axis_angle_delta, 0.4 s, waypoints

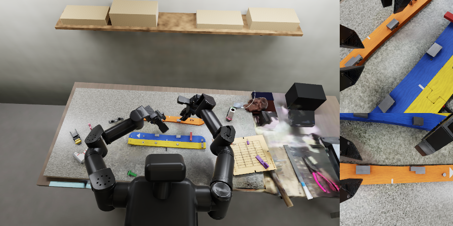R 612 -89 71, 2 42 -91, 100 -5 0, 32. L 566 54 90, 35 -20 -91, -56 74 -38, 32. Camera -151 -37 1344, 53 2 -85, 5 -100 0

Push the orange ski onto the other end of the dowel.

right position: 0.0 0.0 0.0; rotation: -0.35 -0.30 -0.89 0.1; gripper: 3.3
left position: 1.3 0.5 0.4; rotation: 0.56 -0.34 -0.76 33.9; gripper: 3.3
